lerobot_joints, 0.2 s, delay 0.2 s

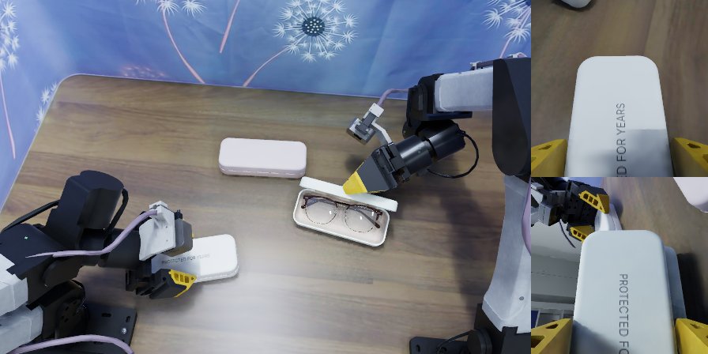R joints 10 127 76 -83 -65 -68, 249 -109 69, -45 84 -29, 45 -7 -89, 64. L joints -26 34 6 -22 37 35, 115 142 40, 19 -77 -62, -97 -25 1, 64. Camera -118 -4 709, 50 5 -86, 10 -100 0
{"right_j1.pos": 10.4, "right_j2.pos": 127.1, "right_j3.pos": 76.1, "right_j4.pos": -82.9, "right_j5.pos": -65.5, "right_j6.pos": -67.5, "right_grip.pos": 68, "left_j1.pos": -26.3, "left_j2.pos": 33.8, "left_j3.pos": 5.6, "left_j4.pos": -22.2, "left_j5.pos": 37.4, "left_j6.pos": 35.3, "left_grip.pos": 68}

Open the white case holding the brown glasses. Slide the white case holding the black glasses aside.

{"right_j1.pos": 10.4, "right_j2.pos": 127.1, "right_j3.pos": 76.1, "right_j4.pos": -82.9, "right_j5.pos": -65.5, "right_j6.pos": -67.5, "right_grip.pos": 61, "left_j1.pos": -26.4, "left_j2.pos": 33.6, "left_j3.pos": 5.9, "left_j4.pos": -21.6, "left_j5.pos": 32.7, "left_j6.pos": 34.6, "left_grip.pos": 91}
